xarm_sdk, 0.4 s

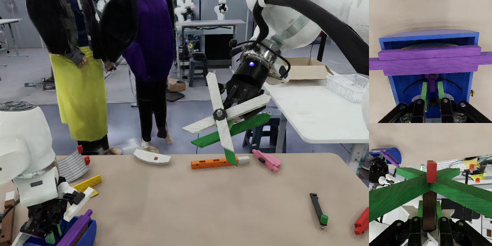R 483 -99 288, -57 49 -66, -51 -84 -19, 21. L 381 314 39, 0 2 -100, -97 23 0, 17. Camera -90 -28 567, 90 3 -44, 3 -100 -2
right.set_servo_cartesian([482.8, -98.5, 287.7, -164.3, 46.8, -19.5])
right.set_gripper_position(200)
left.set_servo_cartesian([381.0, 314.2, 39.0, 179.8, 1.3, -103.1])
left.set_gripper_position(168)

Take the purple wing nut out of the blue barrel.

right.set_servo_cartesian([482.8, -98.5, 287.8, -164.3, 46.8, -19.5])
right.set_gripper_position(0)
left.set_servo_cartesian([381.1, 314.3, 27.6, 179.9, 1.1, -103.2])
left.set_gripper_position(165)
